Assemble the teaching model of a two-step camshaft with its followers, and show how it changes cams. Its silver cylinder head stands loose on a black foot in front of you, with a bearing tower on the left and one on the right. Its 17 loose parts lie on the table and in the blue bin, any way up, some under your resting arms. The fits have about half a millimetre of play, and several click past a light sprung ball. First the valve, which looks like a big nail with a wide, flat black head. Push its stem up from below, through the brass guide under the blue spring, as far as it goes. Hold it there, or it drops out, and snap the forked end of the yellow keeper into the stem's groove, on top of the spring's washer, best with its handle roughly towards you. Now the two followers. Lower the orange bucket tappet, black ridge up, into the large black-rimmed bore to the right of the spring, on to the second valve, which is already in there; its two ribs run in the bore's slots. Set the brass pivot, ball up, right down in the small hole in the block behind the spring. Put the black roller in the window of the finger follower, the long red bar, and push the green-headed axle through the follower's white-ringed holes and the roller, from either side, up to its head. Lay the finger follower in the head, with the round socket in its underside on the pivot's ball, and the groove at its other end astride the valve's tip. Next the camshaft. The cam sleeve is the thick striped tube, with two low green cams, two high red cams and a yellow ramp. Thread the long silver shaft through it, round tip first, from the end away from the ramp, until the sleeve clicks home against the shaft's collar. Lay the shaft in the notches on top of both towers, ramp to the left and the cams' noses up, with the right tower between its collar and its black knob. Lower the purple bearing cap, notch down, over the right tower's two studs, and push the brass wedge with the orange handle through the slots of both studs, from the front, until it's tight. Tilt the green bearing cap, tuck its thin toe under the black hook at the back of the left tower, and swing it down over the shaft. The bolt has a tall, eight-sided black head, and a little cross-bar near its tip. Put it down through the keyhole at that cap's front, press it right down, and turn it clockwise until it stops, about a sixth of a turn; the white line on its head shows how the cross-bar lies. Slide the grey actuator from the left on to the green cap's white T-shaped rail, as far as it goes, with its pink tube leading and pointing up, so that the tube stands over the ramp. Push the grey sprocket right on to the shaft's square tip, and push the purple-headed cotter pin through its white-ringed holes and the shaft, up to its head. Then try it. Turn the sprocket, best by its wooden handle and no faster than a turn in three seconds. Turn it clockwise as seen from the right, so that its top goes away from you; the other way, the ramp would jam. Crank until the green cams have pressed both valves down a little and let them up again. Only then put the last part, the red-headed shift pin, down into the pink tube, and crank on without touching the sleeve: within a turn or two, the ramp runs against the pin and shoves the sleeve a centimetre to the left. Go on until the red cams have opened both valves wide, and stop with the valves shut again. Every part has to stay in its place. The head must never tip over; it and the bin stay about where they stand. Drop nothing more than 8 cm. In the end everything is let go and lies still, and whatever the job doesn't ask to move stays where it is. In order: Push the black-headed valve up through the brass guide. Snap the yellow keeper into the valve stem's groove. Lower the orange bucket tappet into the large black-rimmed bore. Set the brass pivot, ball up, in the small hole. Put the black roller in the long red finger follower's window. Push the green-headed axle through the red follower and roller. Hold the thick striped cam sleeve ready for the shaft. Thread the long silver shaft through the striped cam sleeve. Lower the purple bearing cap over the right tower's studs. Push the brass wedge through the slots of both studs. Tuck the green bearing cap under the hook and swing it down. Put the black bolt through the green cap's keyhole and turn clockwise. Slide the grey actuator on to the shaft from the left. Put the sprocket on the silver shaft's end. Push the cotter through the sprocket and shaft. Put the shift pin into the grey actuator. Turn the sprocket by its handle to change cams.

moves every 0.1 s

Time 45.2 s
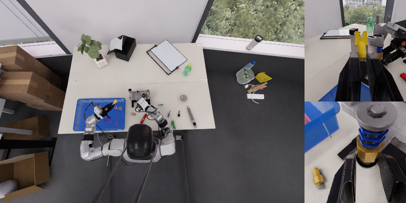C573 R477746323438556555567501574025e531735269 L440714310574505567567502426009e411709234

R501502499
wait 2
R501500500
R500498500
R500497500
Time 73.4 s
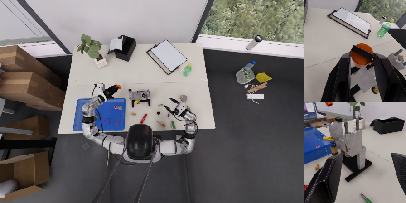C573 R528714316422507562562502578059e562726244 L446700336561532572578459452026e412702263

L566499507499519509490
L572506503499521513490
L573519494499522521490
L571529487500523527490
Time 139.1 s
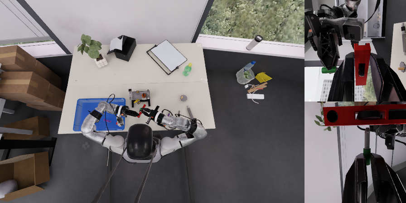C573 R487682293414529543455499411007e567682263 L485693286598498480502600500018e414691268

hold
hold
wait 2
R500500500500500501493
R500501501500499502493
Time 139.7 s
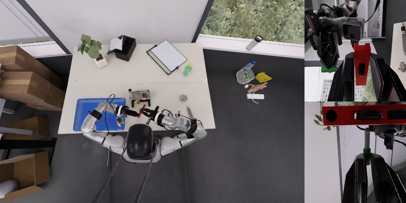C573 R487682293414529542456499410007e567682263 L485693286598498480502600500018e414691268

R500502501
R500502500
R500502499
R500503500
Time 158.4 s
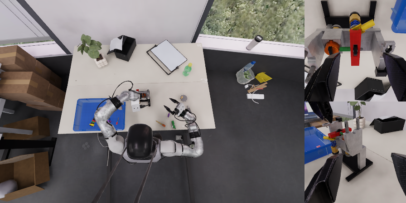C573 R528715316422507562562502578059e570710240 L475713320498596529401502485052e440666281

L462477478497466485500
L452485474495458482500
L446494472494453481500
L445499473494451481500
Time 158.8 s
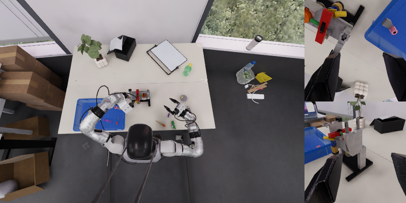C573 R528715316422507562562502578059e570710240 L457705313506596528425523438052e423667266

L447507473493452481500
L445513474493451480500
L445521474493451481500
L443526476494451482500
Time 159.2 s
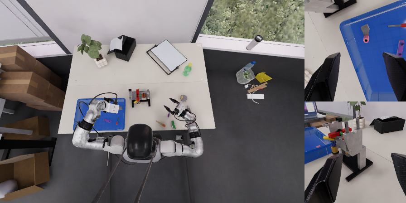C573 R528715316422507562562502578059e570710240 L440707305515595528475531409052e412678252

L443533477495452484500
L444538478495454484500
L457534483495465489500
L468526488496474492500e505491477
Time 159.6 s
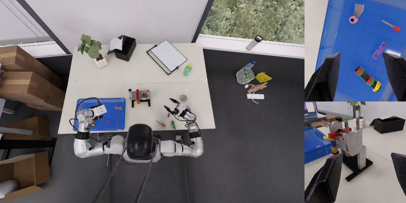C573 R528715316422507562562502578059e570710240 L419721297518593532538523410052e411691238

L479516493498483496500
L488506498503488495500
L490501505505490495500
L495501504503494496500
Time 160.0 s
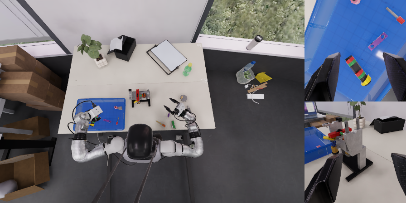C573 R528715316422507562562502578059e570710240 L413726295516593532554519418052e412683235

L499499504503498498500e502491500
Le502492500
L502499501
L503497503
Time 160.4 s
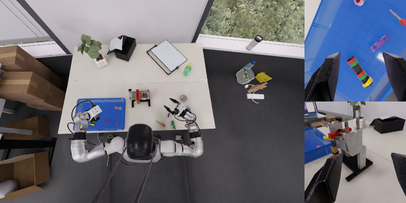C573 R528715316422507562562502578059e570710240 L413725296517593534555520419052e413682235

L502500500
hold
hold
hold
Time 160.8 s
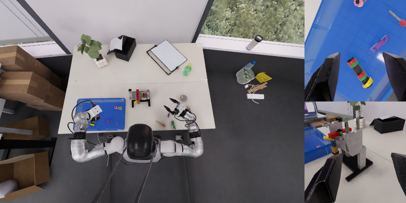C573 R528715316422507562562502578059e570710240 L413725296517593534554520418052e413681235

hold
hold
hold
L495506498500496498500
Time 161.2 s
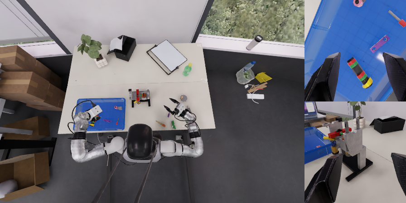C573 R528715316422507562562502578059e570710240 L413726296517593534554520418052e413681235

L491512496500492496500
L483522493500485494500
L478527491500480492500
L470535489502473490500
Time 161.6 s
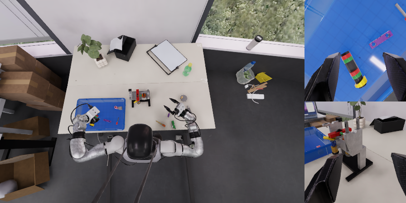C573 R528715316422507562562502578059e570710240 L407734294518592535569514429052e413679236

L465541487502468488500
L465542485500469489500
L467538485499473490500
L475527487499480493500
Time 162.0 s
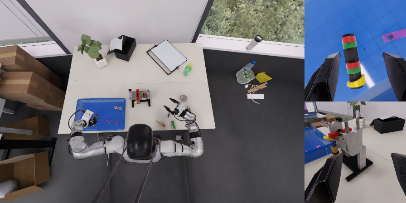C573 R528715316422507562562502578059e570710240 L397747291517590541589504454052e412681240

L480518489499485496500
L488509492500491498500
L493505494500496499500
L496502494
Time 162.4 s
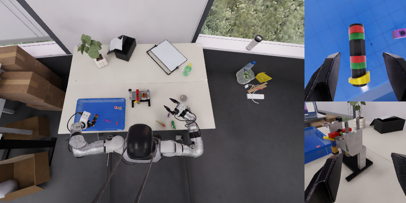C573 R528715316422507562562502578059e570710240 L394750290516589543593501462052e411682242

L497502495
L497502495
L497502495
L498501496
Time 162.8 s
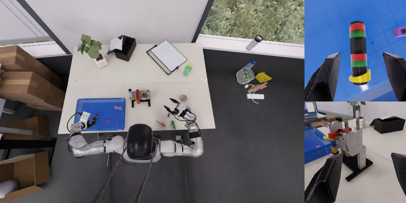C573 R528715316422507562562502578059e570710240 L393750289516589543593501463052e411682242

L499500498
hold
hold
hold
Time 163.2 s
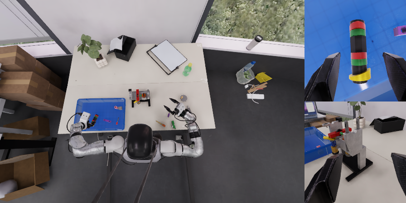C573 R528715316422507562562502578059e570710240 L393750289516589543593501463052e411683243

hold
L501510505
L501520510
L500523512
L498520508
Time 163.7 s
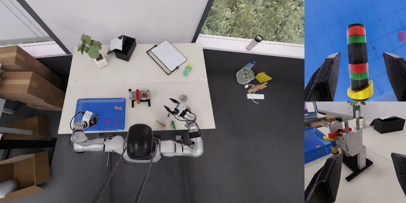C573 R528715316422507562562502578059e570710240 L395756292517589542592500462052e410685248

L499514506
L498511504
L498506502
L498502501
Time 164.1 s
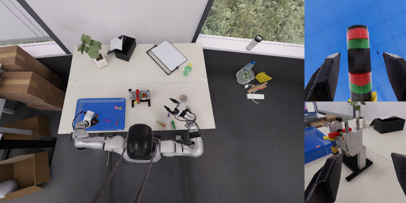C573 R528715316422507562562502578059e570710240 L395760293517589542593500463052e410687252

L497500500500499501460
L498500500500499501460
L498500500500499501472
L499500500500499500487
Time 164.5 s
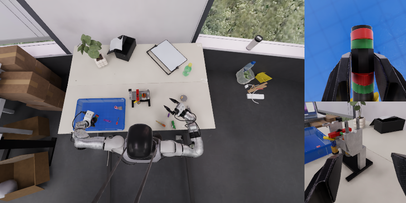C573 R528715316422507562562502578059e570710240 L395760293516589542593501463025e410687252

L499500500500499500487
L499500500500499500487
L499495500
L499490500
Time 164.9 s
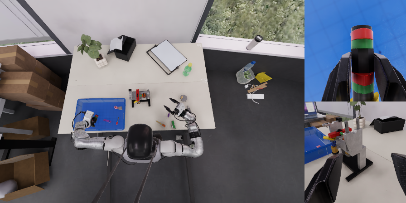C573 R528715316422507562562502578059e570710240 L394759293515589543594501465025e410686251

L501483500
L503478501
L504484502
L503493502
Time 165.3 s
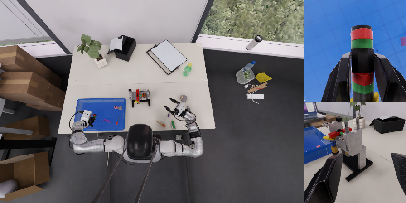C573 R528715316422507562562502578059e570710240 L394753293515589543594501467025e410684246

L504499503499503500490
L502498503
L502498504
L502498504
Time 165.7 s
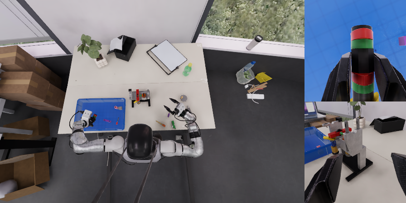C573 R528715316422507562562502578059e570710240 L394753293515589542594500465025e410684246

L501498503
L501499502
hold
hold
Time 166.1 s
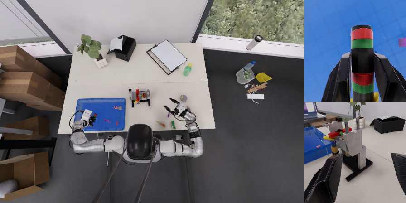C573 R528715316422507562562502578059e571710240 L394753293515589542594501465025e410684246

hold
R505502499500501497476
R511504499500502494476
R531513495499507486487
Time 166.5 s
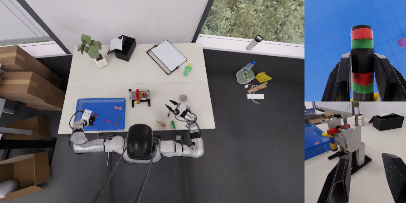C573 R531717315423512563564500577036e571708238 L394753293516589542593500464025e410684246

R549521493497512480500
R560528488494515478500
R562527487493516479500
R562530481490518482500
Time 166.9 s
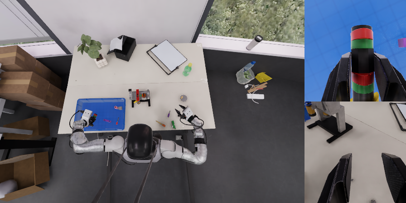C573 R550728309441536572575492566036e571703230 L395753294516589542593500464025e410684246

R561531478489519484500
R559533471487519487500
R557533468486519488500
R555533461485520490500
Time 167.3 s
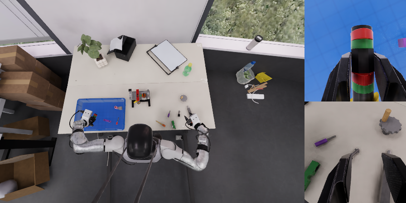C573 R569740298464556574586489550036e569700222 L395753294516589542593500464025e410684246

R553533457484521492500
R546530456485520494500
R540527457486518495500
R530520466489513496500
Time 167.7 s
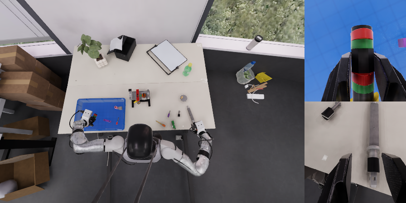C573 R583750284483570569594491533036e566698217 L395753294516589542593500464025e410684246

R522515474492510497500
R513509484496506498500e496504494
R507505490497504499500e497504495
R505503494
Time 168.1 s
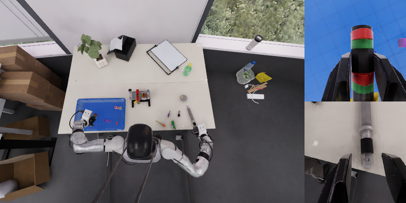C573 R587752280489574567596490527036e565699216 L395753294516589542593500464025e410684246

R503502495
R502502496
R502502496
R501502496
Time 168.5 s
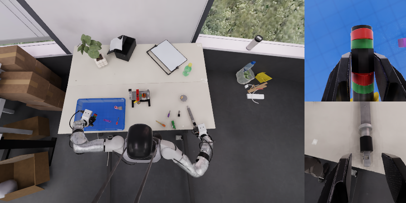C573 R588752279489574566596490527036e565699215 L395753294516589542593500464025e410684246

R501501497
R501501498
hold
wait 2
R500510508502499500500
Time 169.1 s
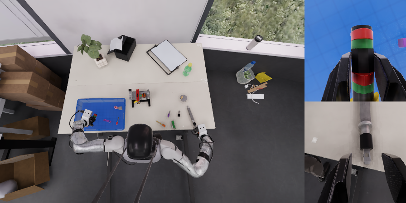C573 R588753279490574566596490526036e565700216 L395753294516589542593500464025e410684246

R500519516504499500500
R499523516
R499523510
R498517507
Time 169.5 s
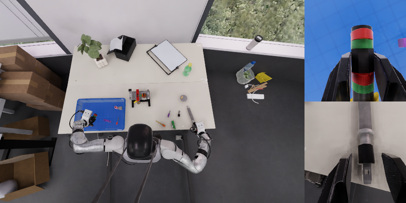C573 R587759285489572569596489527036e566706220 L395753294516589542593500464025e410684246

R499512506
R499507502
R500504501
R500502500500500500472
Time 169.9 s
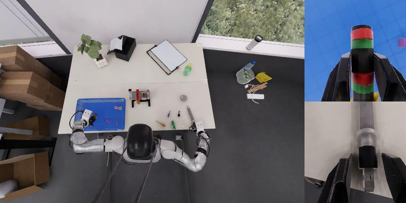C573 R587761286489572568596489527030e566707221 L395753294516589542593500464025e410684246

R500501501500500500472
R500500501500500500484
R499500501500499500488
R499500501500499500488
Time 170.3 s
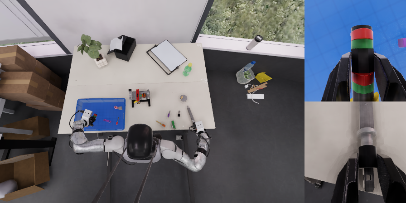C573 R587761286489572569596489526020e566707221 L395753294516589542593500464025e410684246

R500500501500500500488
R500495500
R500490500
R500481501
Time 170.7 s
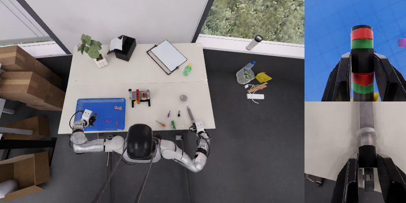C573 R587760285489574567596490527020e567706220 L395753294516589542593500464025e410684246

R500474503
R499478506503499500490
R498487507503499500490
R499493506
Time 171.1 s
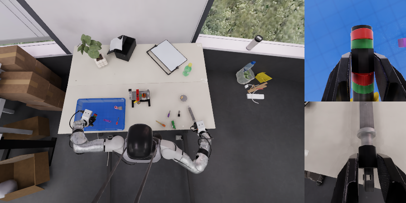C573 R587756285490573567596489526020e567703219 L395753294516589542593500464025e410684246

R499495504
R499495504
R499496503
R500497502
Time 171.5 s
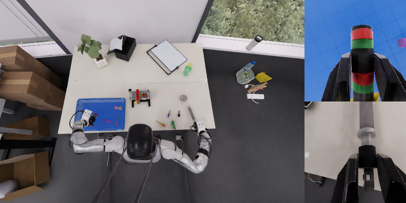C573 R587755286489573568596489527020e567702220 L395753294516589542593500464025e410684246

R500498501
hold
hold
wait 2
R493497500500495501490 L507494500501505500490
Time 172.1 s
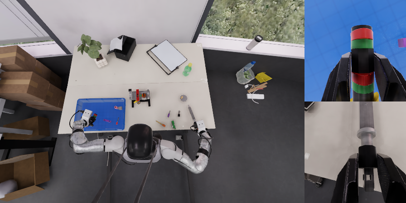C573 R587754286489572568596489527020e567702220 L395753294516589542593500464025e411684246

R485493500499491501490 L514488500501510500490
R467484500498479502490 L534478501500521499490
R453477500497470503490 L548471502500529499490
R443472501497463505490 L562468504500534499490
